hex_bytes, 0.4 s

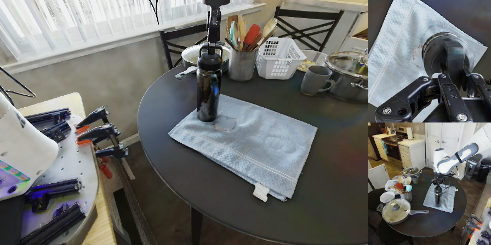R 70 212 544, -5 100 -2, 10 2 99, 20. Camera 482, -4 69 73, 100 5 0

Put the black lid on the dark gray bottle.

81C7EB86C7D87D57FDFFD
